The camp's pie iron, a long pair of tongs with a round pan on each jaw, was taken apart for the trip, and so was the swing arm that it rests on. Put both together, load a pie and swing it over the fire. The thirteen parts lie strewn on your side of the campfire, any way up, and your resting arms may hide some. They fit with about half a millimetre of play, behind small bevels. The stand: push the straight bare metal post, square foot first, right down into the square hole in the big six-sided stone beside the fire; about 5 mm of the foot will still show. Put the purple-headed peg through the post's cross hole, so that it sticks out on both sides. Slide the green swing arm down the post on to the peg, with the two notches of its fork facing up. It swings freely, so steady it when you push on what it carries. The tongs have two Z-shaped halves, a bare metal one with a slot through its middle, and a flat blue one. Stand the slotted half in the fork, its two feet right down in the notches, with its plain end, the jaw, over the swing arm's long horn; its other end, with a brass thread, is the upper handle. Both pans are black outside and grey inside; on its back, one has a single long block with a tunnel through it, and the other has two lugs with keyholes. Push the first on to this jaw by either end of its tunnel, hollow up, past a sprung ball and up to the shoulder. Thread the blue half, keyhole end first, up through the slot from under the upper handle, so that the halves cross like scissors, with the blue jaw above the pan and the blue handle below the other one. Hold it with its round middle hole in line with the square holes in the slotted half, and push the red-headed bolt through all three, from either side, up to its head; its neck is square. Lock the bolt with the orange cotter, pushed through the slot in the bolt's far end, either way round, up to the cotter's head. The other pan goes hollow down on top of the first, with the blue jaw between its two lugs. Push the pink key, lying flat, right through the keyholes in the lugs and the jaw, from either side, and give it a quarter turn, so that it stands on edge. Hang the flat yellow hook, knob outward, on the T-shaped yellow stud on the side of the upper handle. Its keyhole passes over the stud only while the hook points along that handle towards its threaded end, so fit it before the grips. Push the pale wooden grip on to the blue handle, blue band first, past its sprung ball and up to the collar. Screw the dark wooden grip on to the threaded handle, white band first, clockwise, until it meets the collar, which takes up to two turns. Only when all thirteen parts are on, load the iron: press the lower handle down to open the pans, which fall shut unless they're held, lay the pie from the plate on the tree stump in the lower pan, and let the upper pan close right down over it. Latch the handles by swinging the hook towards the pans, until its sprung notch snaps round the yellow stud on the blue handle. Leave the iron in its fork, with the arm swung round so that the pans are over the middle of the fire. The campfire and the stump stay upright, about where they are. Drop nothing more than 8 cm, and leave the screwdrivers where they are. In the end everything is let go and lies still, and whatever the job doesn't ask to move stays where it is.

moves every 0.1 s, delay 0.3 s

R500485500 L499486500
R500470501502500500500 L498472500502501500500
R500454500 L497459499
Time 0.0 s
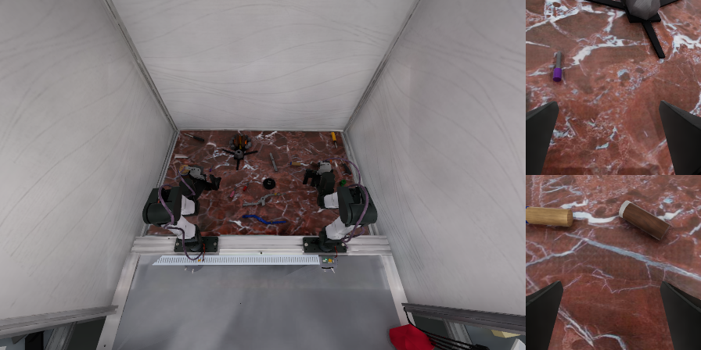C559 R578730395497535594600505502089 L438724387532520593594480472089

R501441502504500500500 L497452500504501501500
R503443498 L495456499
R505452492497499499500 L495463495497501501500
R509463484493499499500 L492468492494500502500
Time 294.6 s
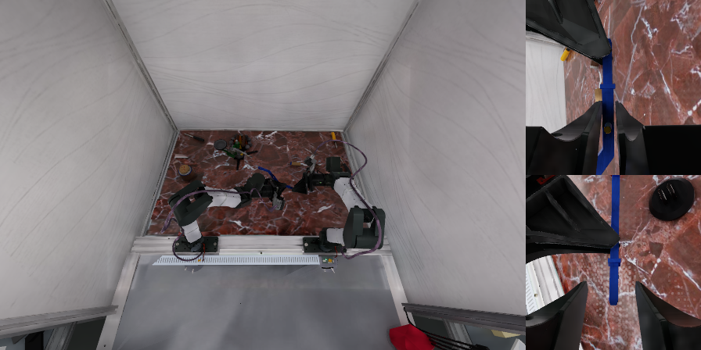C559 R543706362412541523544554572043 L535708362595527517486583446010

R500507498
R500505498
R500502499
hold
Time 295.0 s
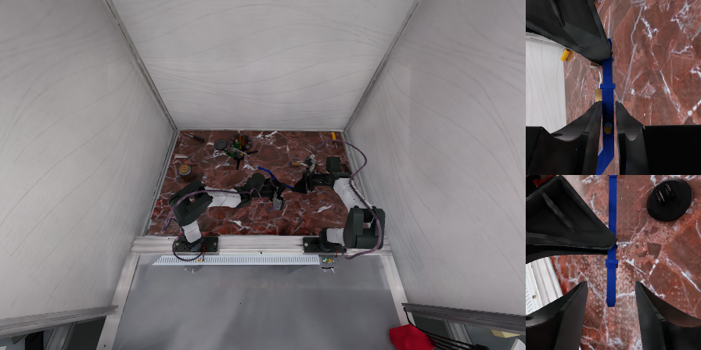C559 R543706362412541524545554572043 L535708362595527517486583446010

hold
hold
hold
R500500499499500500460
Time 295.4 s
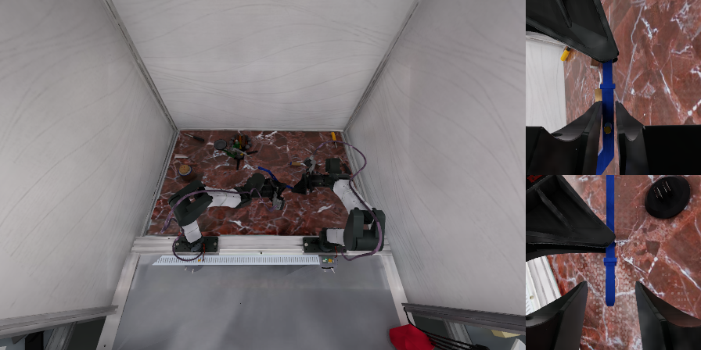C559 R543707362413543525546553571043 L535708362595527517486583446010

R500500499500500500460
R500500500500500500470
R501501500500500499493
R501501500500500499493
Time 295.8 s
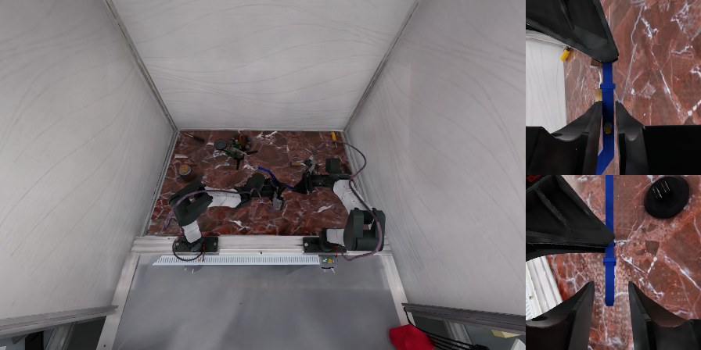C559 R543707362413542525546553571019 L535708362595527517486583446010

R501501500500500499493
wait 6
L500500500500500500515
L499500501500500500515
L499500501500500500514
R498497500
R497495501500499503493 L492505496498500502500
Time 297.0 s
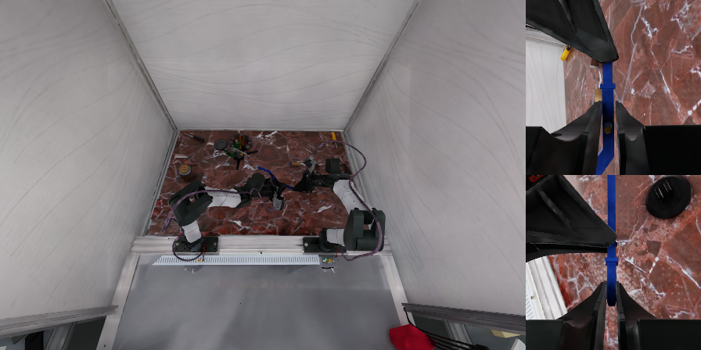C559 R543708361413543525547553571008 L535708362595528517486583446017

R497495501501499503493 L484511491497500505500
R497495501501499503493 L479510490497500504500
R497495501501499503493 L474508489497500504500
R497495501501499503493 L471502490497500503500
R497495501500499503493 L470499492
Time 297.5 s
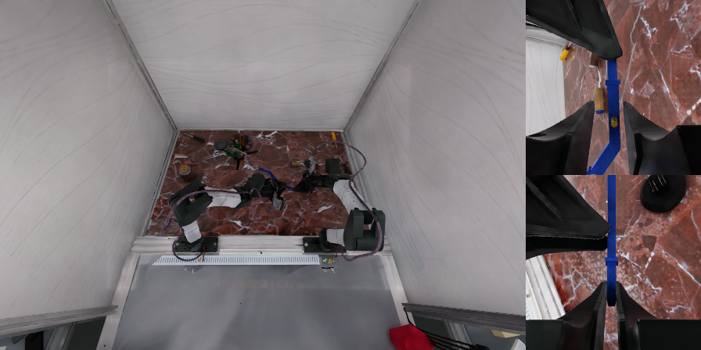C559 R544709361415545525548552570008 L534709361594529517485582445024

R498496501 L469499491
R499497501 L472502489498502502500
R499498502 L476506489498502503500
R500499502 L488502493500502501500
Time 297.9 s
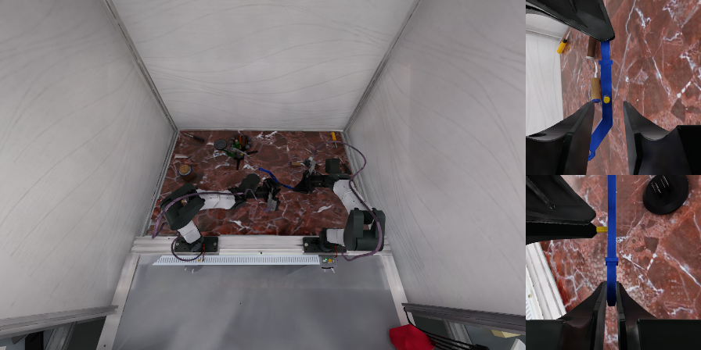C559 R543708361414544525547553571008 L528707361594529518485582444024

R500499502 L497497499501502499500
R501500502 L499498499
L499498499
L499498500
